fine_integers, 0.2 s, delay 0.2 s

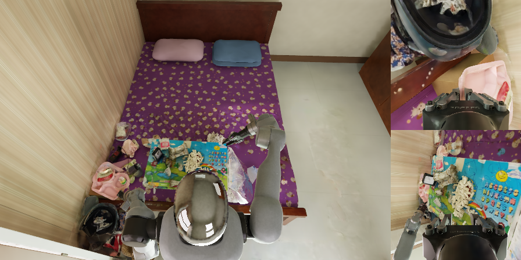R 569 -162 474, -10 73 -68, 12 -67 -74, 37. L 340 579 154, 26 66 -70, 37 60 71, 11. Camera -157 3 1712, 56 2 -83, 0 -100 -2
56852,-16179,47447,-23056,-1945,524,3737,34042,57935,15417,7009,27208,11667,1075

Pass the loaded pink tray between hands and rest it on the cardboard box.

56862,-16184,47448,-23054,-1950,520,3778,33778,58419,14437,6966,27232,11634,0
